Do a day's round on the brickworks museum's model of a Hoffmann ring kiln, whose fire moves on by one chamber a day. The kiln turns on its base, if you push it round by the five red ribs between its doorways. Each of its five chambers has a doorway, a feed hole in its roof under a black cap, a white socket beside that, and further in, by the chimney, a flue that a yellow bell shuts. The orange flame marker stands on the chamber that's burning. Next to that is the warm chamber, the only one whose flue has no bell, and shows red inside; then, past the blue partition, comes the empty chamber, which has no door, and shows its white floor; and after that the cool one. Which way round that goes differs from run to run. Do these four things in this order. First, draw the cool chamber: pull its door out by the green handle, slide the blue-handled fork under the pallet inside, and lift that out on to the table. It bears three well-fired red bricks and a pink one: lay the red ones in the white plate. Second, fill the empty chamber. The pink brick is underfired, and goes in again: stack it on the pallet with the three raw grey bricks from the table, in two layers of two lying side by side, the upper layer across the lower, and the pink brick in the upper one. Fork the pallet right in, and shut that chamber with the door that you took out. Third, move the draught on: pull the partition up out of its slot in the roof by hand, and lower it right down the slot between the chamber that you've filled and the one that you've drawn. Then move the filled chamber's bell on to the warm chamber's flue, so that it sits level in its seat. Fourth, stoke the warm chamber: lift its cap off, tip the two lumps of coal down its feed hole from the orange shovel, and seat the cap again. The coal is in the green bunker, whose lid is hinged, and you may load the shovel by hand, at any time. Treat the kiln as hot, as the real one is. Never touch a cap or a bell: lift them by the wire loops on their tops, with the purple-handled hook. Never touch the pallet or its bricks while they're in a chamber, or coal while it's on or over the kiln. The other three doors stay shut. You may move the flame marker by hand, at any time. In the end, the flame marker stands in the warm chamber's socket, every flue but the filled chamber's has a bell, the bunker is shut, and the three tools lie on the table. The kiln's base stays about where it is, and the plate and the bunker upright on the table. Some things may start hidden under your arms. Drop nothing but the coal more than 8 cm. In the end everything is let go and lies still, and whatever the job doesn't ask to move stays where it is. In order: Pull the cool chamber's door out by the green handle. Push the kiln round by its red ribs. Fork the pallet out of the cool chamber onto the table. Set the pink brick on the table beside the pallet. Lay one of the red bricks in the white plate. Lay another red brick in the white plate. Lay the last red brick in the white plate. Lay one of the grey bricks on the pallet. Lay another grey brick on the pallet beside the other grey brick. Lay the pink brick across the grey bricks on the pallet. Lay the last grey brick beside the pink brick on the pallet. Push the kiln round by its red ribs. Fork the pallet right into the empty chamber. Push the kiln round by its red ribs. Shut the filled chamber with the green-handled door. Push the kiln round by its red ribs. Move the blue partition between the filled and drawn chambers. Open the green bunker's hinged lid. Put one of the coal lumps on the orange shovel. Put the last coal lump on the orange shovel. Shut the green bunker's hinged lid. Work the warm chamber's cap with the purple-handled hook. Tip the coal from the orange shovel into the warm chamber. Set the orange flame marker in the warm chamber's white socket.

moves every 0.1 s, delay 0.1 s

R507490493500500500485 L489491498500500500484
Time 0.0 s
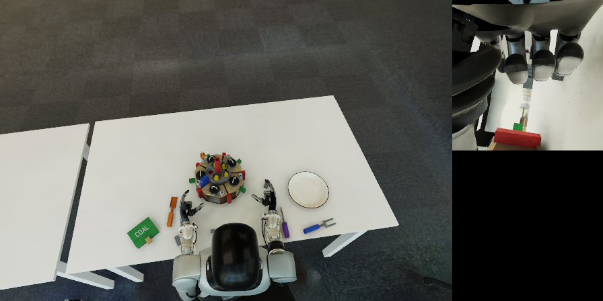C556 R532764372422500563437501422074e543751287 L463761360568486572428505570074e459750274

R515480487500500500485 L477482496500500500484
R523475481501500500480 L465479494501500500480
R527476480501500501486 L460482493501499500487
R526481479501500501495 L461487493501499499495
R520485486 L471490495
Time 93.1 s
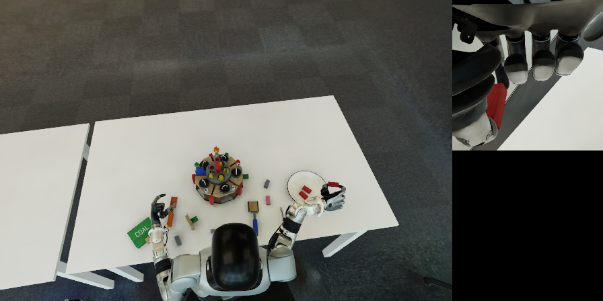C556 R603738360524546585403508523039e545743308 L436751355568485572428505569048e448747272

R521508482501517506490
R523513478499521508490
R520517477498521509490
R515521477496520510490
R512521478495520510490
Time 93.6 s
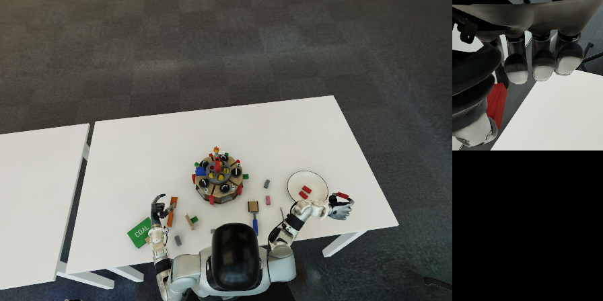C556 R612746350539553575413496549039e545741312 L436751355568485572428505569048e448747272

R506522480493519510490
R501523482492518511490
R495523484490517511490
R490524487490515513490
R483524490489514513490
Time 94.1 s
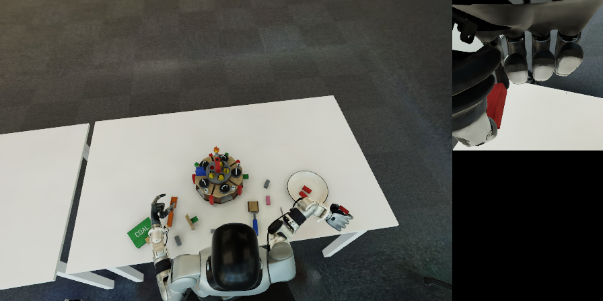C556 R611758342545570556431488571039e544736318 L436751355568485572428505569048e448747272

R479524492488512513490
R473522496487510514490
R470519499487508513490
R476511503490505509490
R480506505492502507490
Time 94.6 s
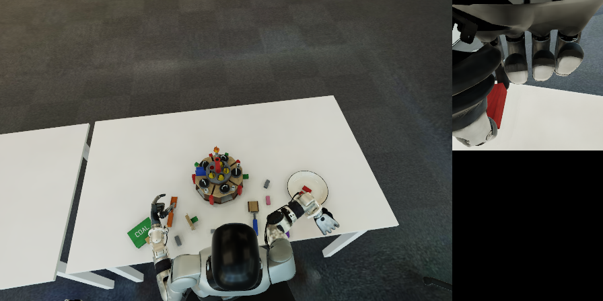C556 R600770338535587535446488583039e542730323 L436751355568485572428505569048e448747272

R483502506493501505490
R484500507494500504490
R486499507495500503490
R490497508496499501490
R493496508497499500490
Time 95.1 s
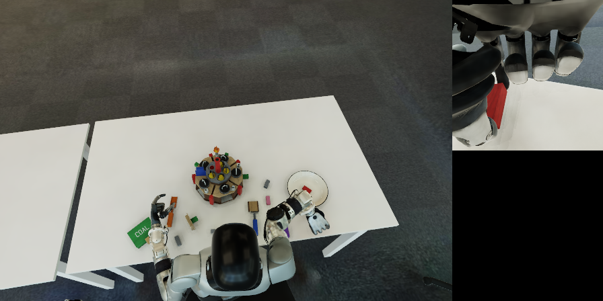C556 R593773339527592527449490586039e541728325 L436751355568485572428505569048e448747272

R495496508498498500490
R495496509499498500490
R496496509499498499490
R496496509499499499490
R498495509
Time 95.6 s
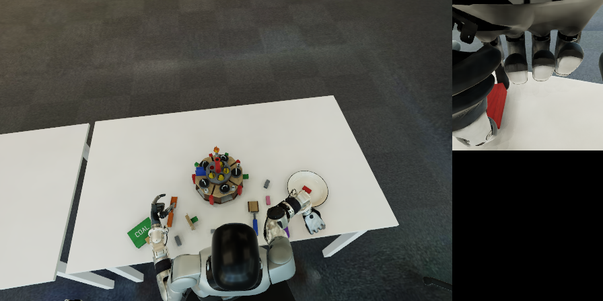C556 R589776339523594524450491586039e540727325 L436751355568485572428505569048e448747272

R500493508
R502491507500498498490
R502491507500498498490
R502491507500498498490
R502491508500498497490
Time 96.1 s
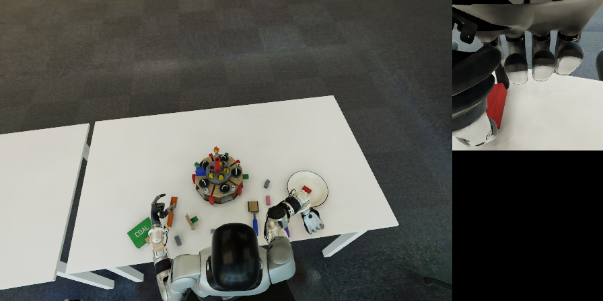C556 R589776340523594524450491586039e540726326 L436751355568485572428505569048e448747272

R503492505500498497490
R503494504
R502496502
R501498501
hold
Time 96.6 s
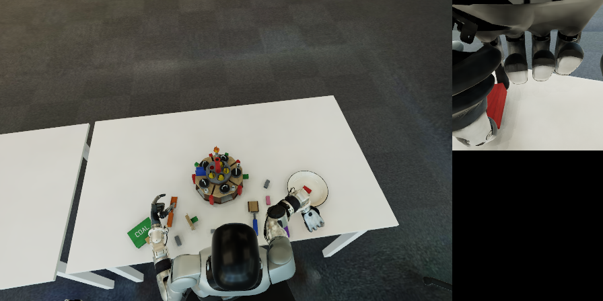C556 R589774341524594524448491585039e540726326 L436751355568485572428505569048e448747272

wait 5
R500503500
R500505500
R499506500
R498507498
R498506498
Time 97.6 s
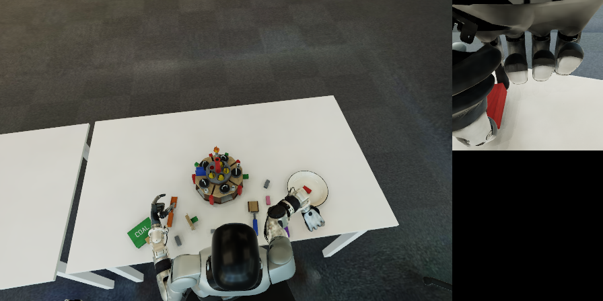C556 R590775341526594524448493585039e541726326 L436751355568485572428505569048e448747272

R498505498
R498505499500501502519
R498504498500501502519
R498504499500501502514
R498503499
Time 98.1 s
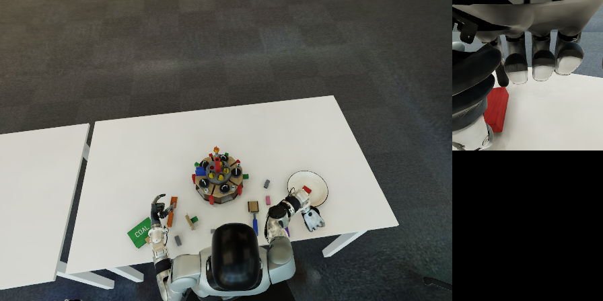C556 R589775341525594524448492585050e541726326 L436751355568485572428505569048e448747272

R499502499
hold
hold
R498489498
R496478497
R509472488500502494500
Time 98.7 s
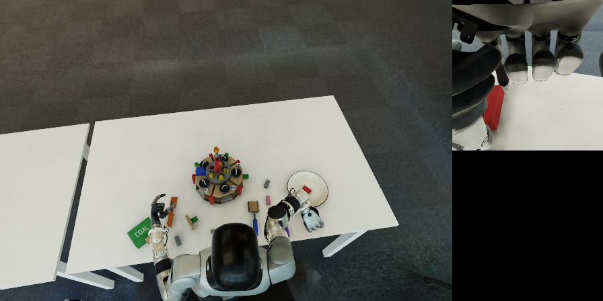C556 R588774341523594524449491585050e540726326 L436751355568485572428505569048e448747272

R522472481499503488500
R525478480499504487500
R526478481499503485500
R528477480499503484500
R530476477499503483500
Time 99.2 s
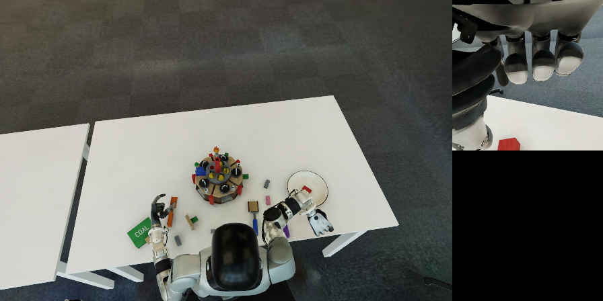C556 R597766332540589521452501588050e539729324 L436751355568485572428505569048e448747272

R534469475499503480500e504508494
R537463471498503477500e506509493
R539457469496502474500
R537454469495501474500
R532451474495499475500
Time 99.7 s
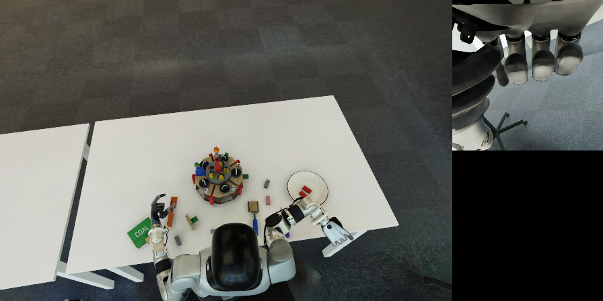C556 R614751319568571516458519589050e543735319 L436751355568485572428505569048e448747272

R529449476495498475500
R524448480494496475500
R521446483493495475500
R517446486492495476500
R514446489491494476500
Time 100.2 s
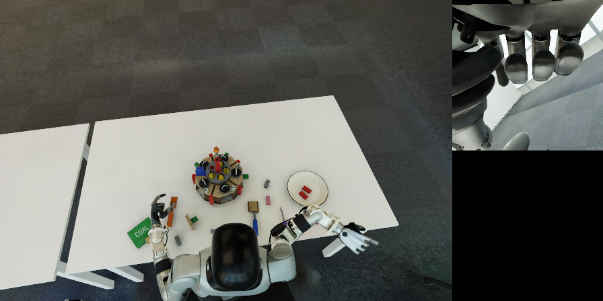C556 R624731311587546516463541583050e548740311 L436751355568485572428505569048e448747272

R510447493490493477500
R507448496489493478500
R503450499489492479500
R501452501488492480500
R498455504487491481500
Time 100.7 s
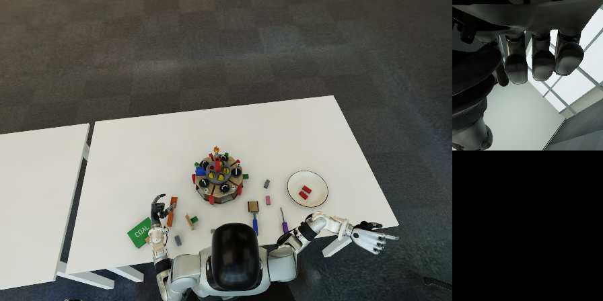C556 R627713310595524522468561572050e554742305 L436751355568485572428505569048e448747272

R496457507487492481500
R493460511486491482500
R491463513486491483500
R488468515484490484500
R486471517484490484500
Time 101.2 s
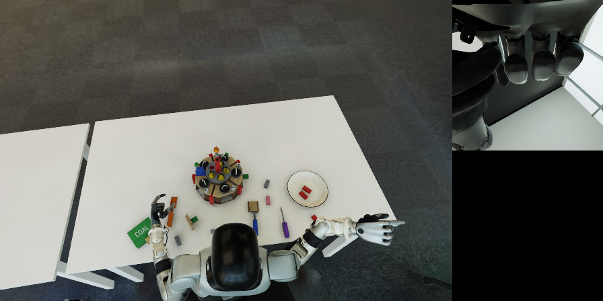C556 R624697318593505536476583550050e559743297 L436751355568485572428505569048e448747272

R488478515487492487500
R491485509492495491500
R494490504494498494500
R495491501495499495500
R496490501495499495500
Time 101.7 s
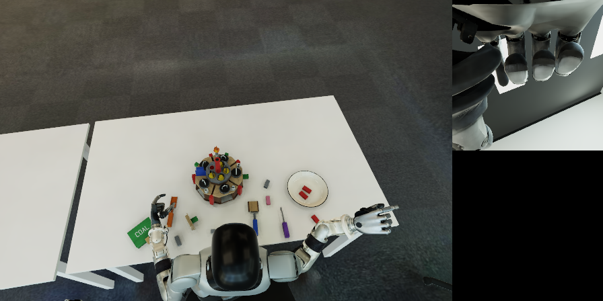C556 R621693323590501544480590538050e561743293 L436751355568485572428505569048e448747272

R496491501496499495500
R496491500496499495500
R497493497497501496500
R499494495499502497500
R500495494500502497500
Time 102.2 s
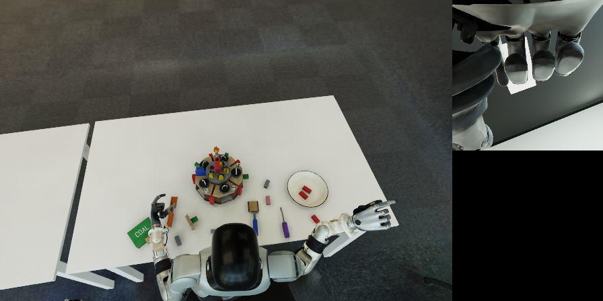C556 R619692326588500547482593533050e562743292 L436751355568485572428505569048e448747272

R500495493500502498500
R501496493
R501496493
R501496493
R501497495
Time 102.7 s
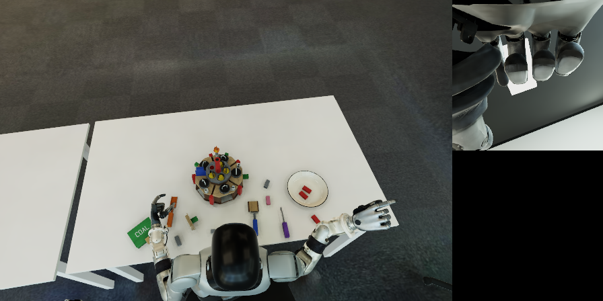C556 R619691325589499546484593533050e562743292 L436751355568485572428505569048e448747272

R500498497
hold
hold
hold
hold
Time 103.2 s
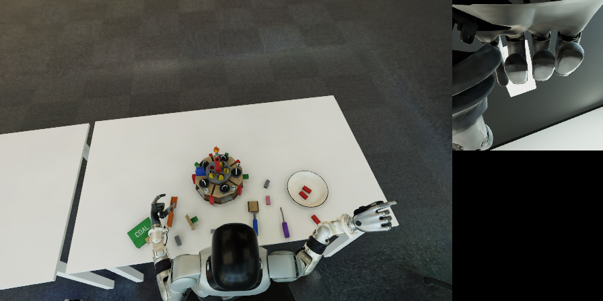C556 R619691324589499546484593533050e562743291 L436751355568485572428505569048e448747272

R495498510494496496500
R489496520487493492500
R483497528483490490500
R481499531482488490500
R480504531482488491500
R481508530481489492500
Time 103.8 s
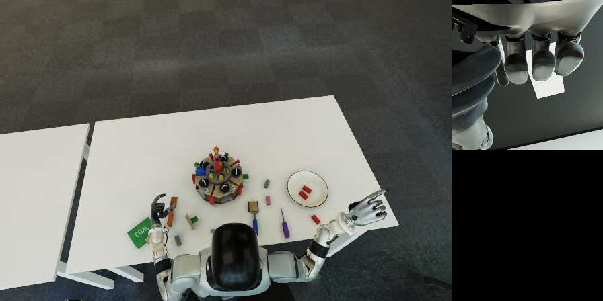C556 R612690335581499558496600506050e565741285 L436751355568485572428505569048e448747272

R481514530481489493500
R481516528480490493500
R482520526480490494500
R482522525480491494500
R483525523480491495500
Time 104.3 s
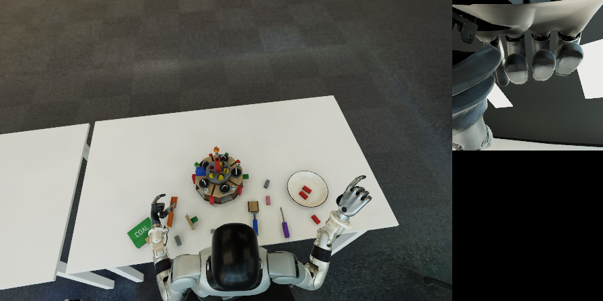C556 R605697346573510568507597478050e567739280 L436751355568485572428505569048e448747272

R483528521480491495500
R485532518480491495500
R486534516480492495500
R492524510487495498500
R493524507487496498500
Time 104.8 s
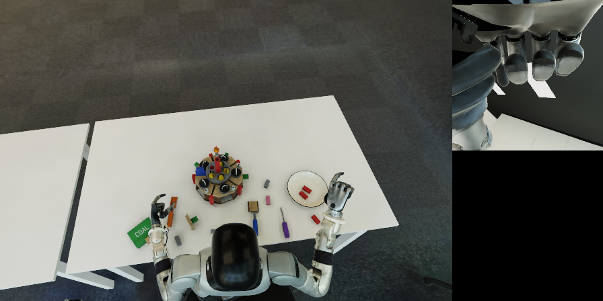C556 R597710354564525572520586453050e569737276 L436751355568485572428505569048e448747272

R493529506485496498500
R496524504487497498500
R496526504487496498500
R495531503485496497500
R497525502488497498500
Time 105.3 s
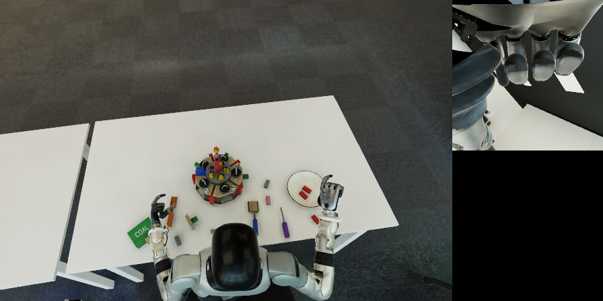C556 R593724357560539570529571436050e571734273 L436751355568485572428505569048e448747272

R497526500487497498500
R497531499485496498500
R498527498487497498500
R499528496487497499500
R498532493485497498500
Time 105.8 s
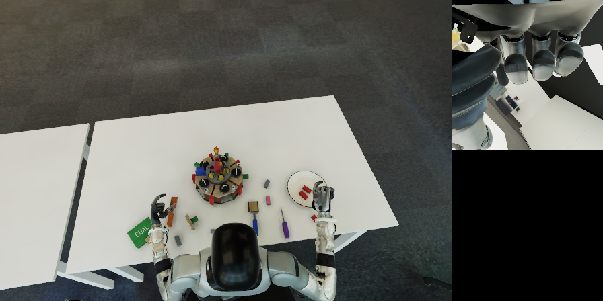C556 R590735356557550565536556425050e572732271 L436751355568485572428505569048e448747272

R500527494487498499500
R500528493487498499500
R501532490485498498500
R501528491486498498500
R502526490487498499500
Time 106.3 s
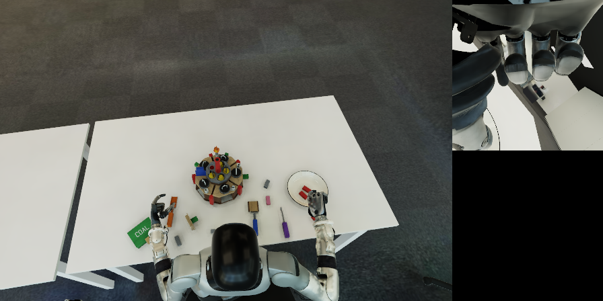C556 R588750353556562556543536417050e573730270 L436751355568485572428505569048e448747272

R502525489487499499500
R503525488488499499500
R503517491492500499500
R504513491493500500500
R504510492494500500500
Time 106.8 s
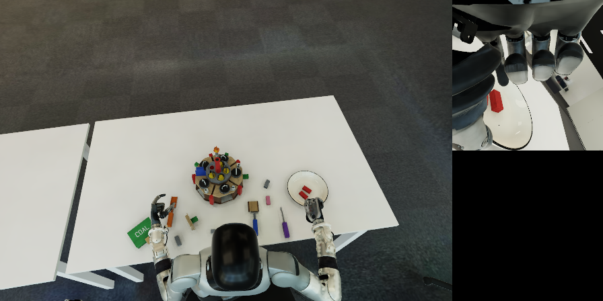C556 R587760348555569546547520414051e574728269 L436751355568485572428505569048e448747272

R505510493495500500500
R505508494496501500500
R505507494497501500500e504493500
R505505495497501500500e504493500
R505504496498502501500
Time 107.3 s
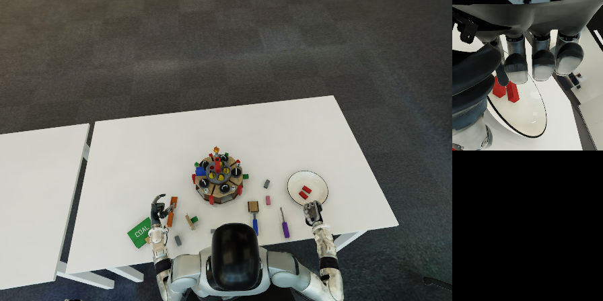C556 R587764346556571542550512414051e574727269 L436751355568485572428505569048e448747272

R504505496498502501500
R504503497
R505501497
R506499499
R506498499
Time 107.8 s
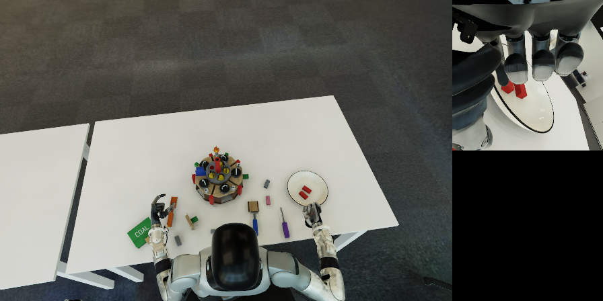C556 R587766345556573540550510414051e575726269 L436751355568485572428505569048e448747272

R505498500
R505497500
R505497500
R504497500
R502499500
hold
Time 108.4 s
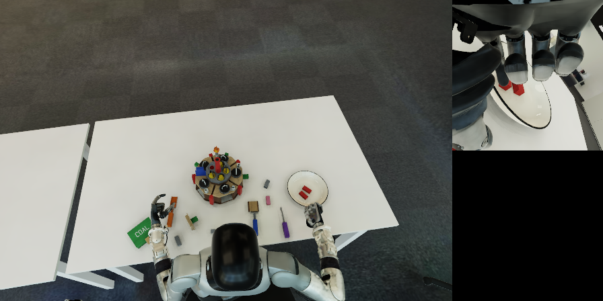C556 R588765345556572540548510413051e575726269 L436751355568485572428505569048e448747272

hold
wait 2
R503507494494496499500
R506513488489493499500
R506512489490494499500
R503515494494497500500
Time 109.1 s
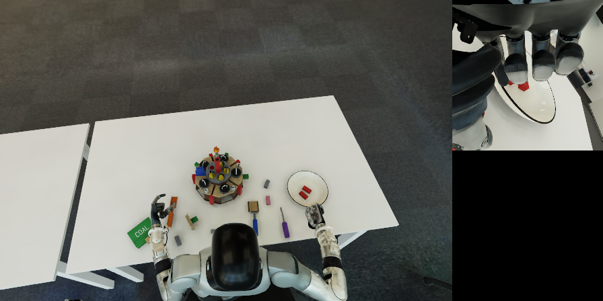C556 R590767342555575537553503415051e576725269 L436751355568485572428505569048e448747272

R502517498496498500500
R503517499497498499500
R503515498497498499500
R501512499
R502510500
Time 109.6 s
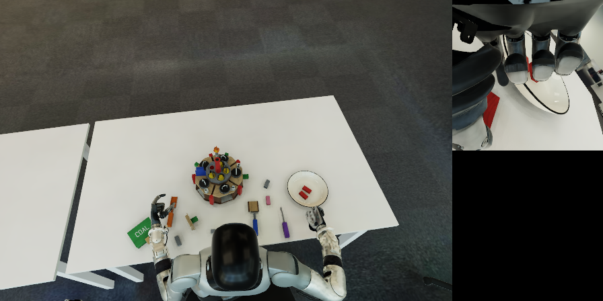C556 R591772342554576536554502416051e576725272 L436751355568485572428505569048e448747272

R502510500e502499507
R503510500e503498507
R501509500
R501507501
R501504500
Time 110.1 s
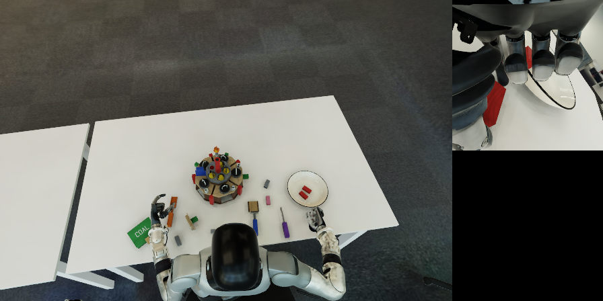C556 R592776343554576536554501416051e576726274 L436751355568485572428505569048e448747272

R500503500
R499502499499500499460
R499502500499500499460
R499502500499500499466
R498502500499499500466
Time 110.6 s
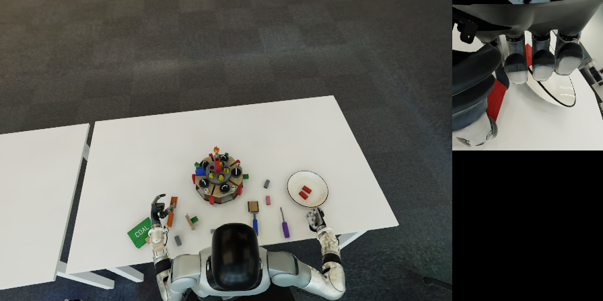C556 R592776343555576536554501416038e576726274 L436751355568485572428505569048e448747272

R499501500499499500466
hold
hold
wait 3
R500491499 L498493507501504507500
R499481499 L496486513502508515500
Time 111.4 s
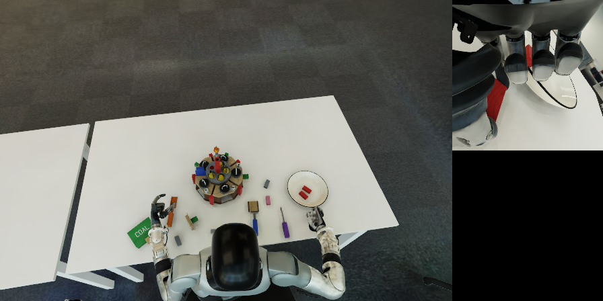C556 R592776343555576535555499417038e577725274 L436750355569486571429504570048e446746273

R510472502501506501490 L497484515503509518500
R522465509504511500490 L499486512503509518500
R524472509503511500490 L500491508503507513500
R523478517503513501490 L503493506503507513500
R524481526502515501490 L504492506503508513500
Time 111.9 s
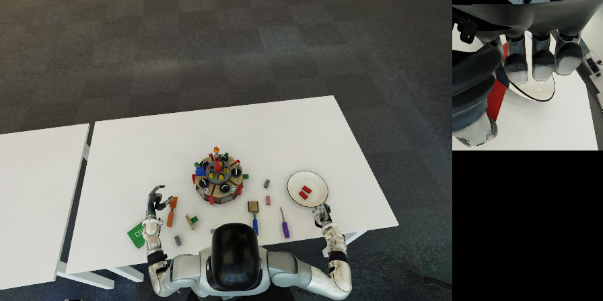C556 R599765347559576528544500410038e579721277 L435744361580502560441483579048e440743279

R523483528502515500490 L505492505503508514500
R517493527499515501490 L506493504504508513500
R513497531499515501490 L508493503504508514500
R510498533500514500490 L508493503504507513500
R505506530498514499490 L509494502504507514500
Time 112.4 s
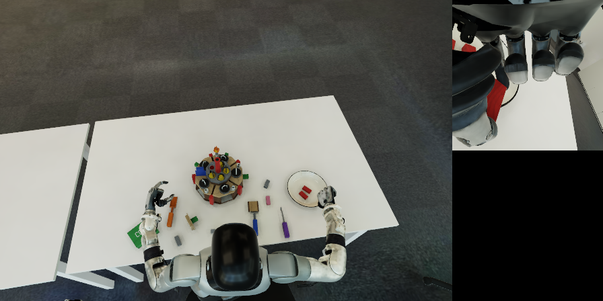C556 R604761361561577519527502404038e577724290 L438741362585515551455469584048e437741281

R500511531498515499490 L511494501505508514500
R498509531500515499490 L510494501505508513500
R494513524500514498490 L514495499506509515500
R489516519500514497490 L517496498506510517500
R489515515500511497490 L520497495507512519500
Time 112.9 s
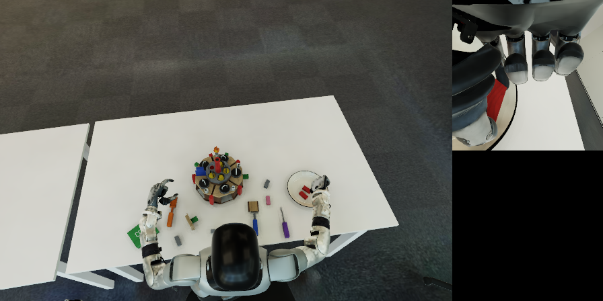C556 R599768373563578504507500400038e570729304 L444740362586530541474456586048e435739283

R491512512501507497490 L522495494509513519500
R499503506501504497490 L524497492509513519500
R499498505502502498490 L525498491509513519500
R500496506 L526500490509513519500
R499498506 L526503488509513519500
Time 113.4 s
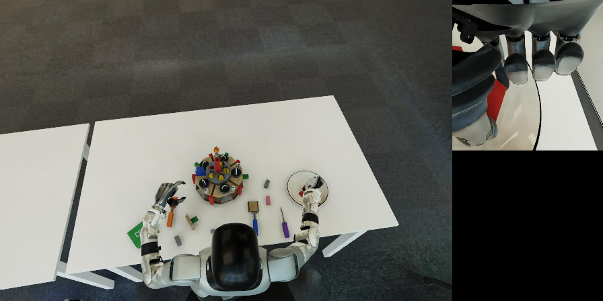C556 R598773375564577499500499400038e565731309 L454740358582550528506444582048e433738284

R498499507 L526505487509513518500
R498498507e500495505 L525506486509514518500
R498498505e501495504 L525508485509514518505
R497498504 L525510484509514518505
R497497504501499500519 L524512483509514518500
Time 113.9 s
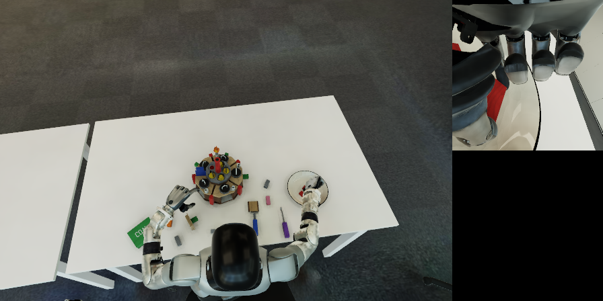C556 R598773375565576500500500400038e565730310 L466744352570569520539441571049e433738283

R497497504500499500519 L524513483508514518500
R497497504500499500515 L522514483508514517500
R498498503501500500505 L522515482508514517500
R499497503 L520517482508514517500
R499498502 L520518482508514517500
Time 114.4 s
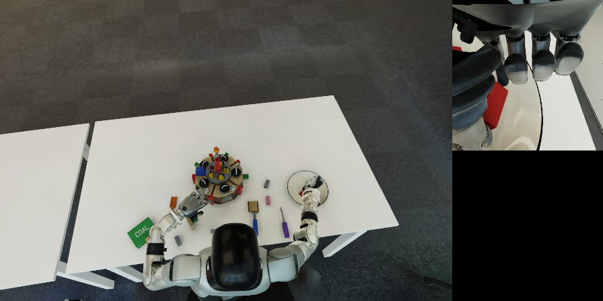C556 R597773376565576500500500400051e565730310 L475750344553584515568448552049e434738282

R499493502 L517519483507514517500
R498488502 L516519483507514516500
R497490501 L510512489505510511500
R494490500 L508511491504509509500
R492488500 L507511492504509509500
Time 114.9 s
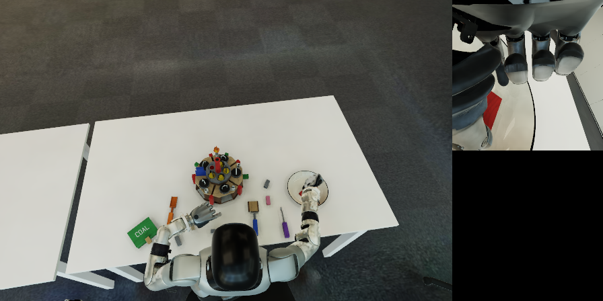C556 R596770376565576500500500400051e566729309 L481757338536592514586461534049e435739282

R491486501 L506512491504509510500
R494489501 L504508494503506507500
R498494500 L503506496502505505500
R501497499 L503505497502505504500
R502498499 L503506496502505505500
